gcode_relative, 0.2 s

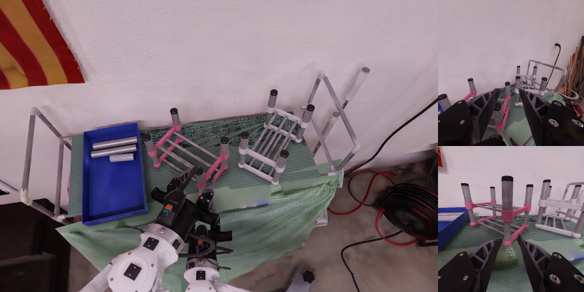R 509 131 52, 96 -13 -25, -14 -99 1, 36. L 525 117 224, 80 -56 -22, -56 -82 3, 42. Camera 264 126 813, 49 -8 -87, -16 -99 0

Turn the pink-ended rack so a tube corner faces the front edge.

T1 G91 G1 X34.5 Y-0.8 Z-5.6 A0.0 B0.0 C0.2 S35.6
T2 G91 G1 X0.0 Y0.0 Z0.0 A0.0 B0.0 C0.0 S41.1
